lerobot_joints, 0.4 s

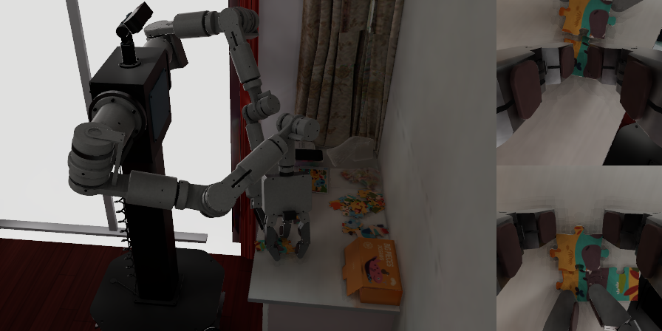R joints 164 -101 40 50 -147 119 116, 532 -241 26, 6 -29 -96, -97 -24 1, 53. L joints 166 -110 -114 -71 104 9 115, 501 -148 18, 30 -58 -76, -89 -46 0, 28. Camera 539 -1560 1284, -9 82 -56, 99 10 0
{"right_j1.pos": 164.4, "right_j2.pos": -101.2, "right_j3.pos": 39.9, "right_j4.pos": 50.4, "right_j5.pos": -147.5, "right_j6.pos": 118.9, "right_j7.pos": 115.6, "right_grip.pos": 52, "left_j1.pos": 165.6, "left_j2.pos": -109.6, "left_j3.pos": -113.7, "left_j4.pos": -71.2, "left_j5.pos": 103.6, "left_j6.pos": 9.0, "left_j7.pos": 115.3, "left_grip.pos": 28}

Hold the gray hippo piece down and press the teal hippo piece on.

{"right_j1.pos": 163.8, "right_j2.pos": -101.1, "right_j3.pos": 39.9, "right_j4.pos": 50.7, "right_j5.pos": -147.5, "right_j6.pos": 118.8, "right_j7.pos": 115.8, "right_grip.pos": 51, "left_j1.pos": 165.6, "left_j2.pos": -109.6, "left_j3.pos": -113.7, "left_j4.pos": -71.2, "left_j5.pos": 103.6, "left_j6.pos": 9.0, "left_j7.pos": 115.3, "left_grip.pos": 27}
